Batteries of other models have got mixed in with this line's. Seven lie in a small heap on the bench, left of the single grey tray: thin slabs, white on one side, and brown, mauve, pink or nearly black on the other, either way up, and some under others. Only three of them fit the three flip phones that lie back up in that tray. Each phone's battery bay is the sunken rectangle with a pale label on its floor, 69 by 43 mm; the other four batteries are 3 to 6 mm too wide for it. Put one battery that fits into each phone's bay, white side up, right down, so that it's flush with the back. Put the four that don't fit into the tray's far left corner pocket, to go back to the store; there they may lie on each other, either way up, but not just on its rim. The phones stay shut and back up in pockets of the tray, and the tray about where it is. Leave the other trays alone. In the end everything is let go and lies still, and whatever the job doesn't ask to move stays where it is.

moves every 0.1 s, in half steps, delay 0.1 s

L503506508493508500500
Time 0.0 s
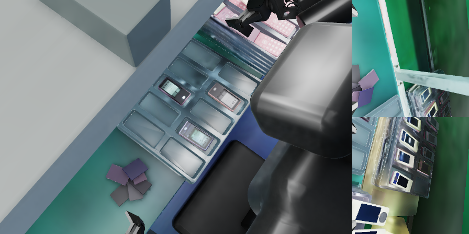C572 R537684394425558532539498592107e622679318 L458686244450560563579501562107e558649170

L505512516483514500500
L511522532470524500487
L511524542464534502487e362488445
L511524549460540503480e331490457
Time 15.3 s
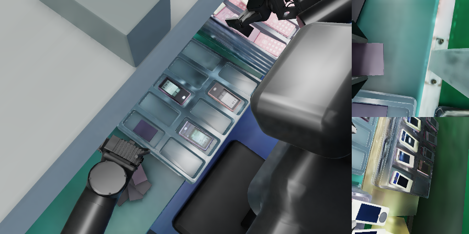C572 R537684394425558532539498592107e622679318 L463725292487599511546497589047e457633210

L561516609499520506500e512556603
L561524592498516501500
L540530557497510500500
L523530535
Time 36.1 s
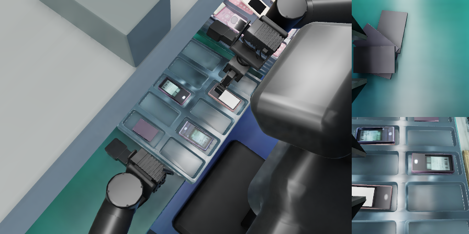C572 R535709343470592476555537575057e631653366 L476733268487598486562519577057e463642201

R460462537462496513500 L494512502
R471476531472498509500 L498508501
R484488515485498504500 L500504503500500500490
R492498509 L501502502500500500490
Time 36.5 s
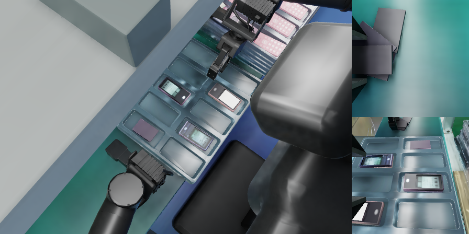C572 R529702349464581453549559564058e624650372 L475735268487598486562519576056e463642203

L501502502500500500481
L501502502500500500486e492488509
L501500502500500500491e490486510
L501500502502502499494
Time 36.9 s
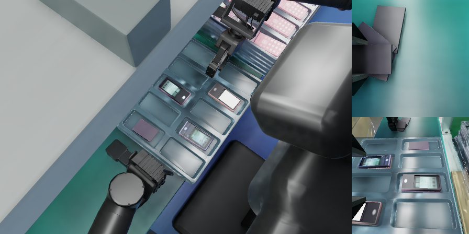C572 R528702350464580452548560564058e623650373 L475735268487598486561519577042e462642203

L501496502502500499494
L501492502500500500494
L501480502500500500504
L497470502
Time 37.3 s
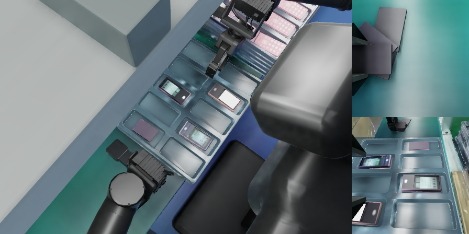C572 R528702349464580452548560564058e623651373 L476735268487598486562519576041e461640203

L494460502e489474496
L494456502e488470497
L491470502
L492488503
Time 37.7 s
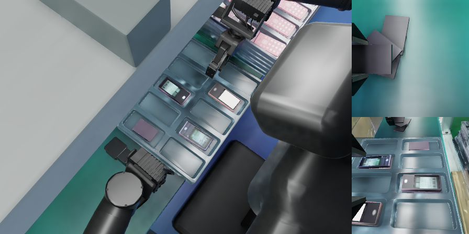C572 R528702349464580452548560564058e623651373 L476728268488598487562518576041e460637202

hold
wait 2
R488496487492500506500 L505490506508500491500
R476490471484500512500 L511482514518500484500
R456482448473500520500 L511466524532500476500
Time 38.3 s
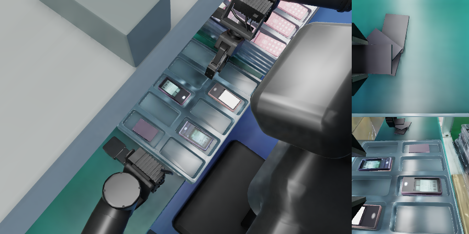C572 R527702348462577449547563562058e622653372 L477726269492599491563512577041e460635200

R443480430465500526500 L517458532542500466500
R432480416458502531500 L512452533545498464500
R426478411455502533500 L512452533544498465500
R425482409453500535500 L514454532544498465500
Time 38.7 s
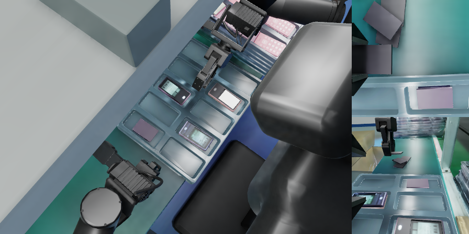C572 R515698333449554432532584543058e616664363 L483718276517596521561473574041e462628191

R425486409452500533500e441560431 L514456532545500464500
R428490417454502532500e445546439 L514462529544500465500
R434496422460500530500 L516464528543498463500
R450496440468500521500 L520466530544500462500
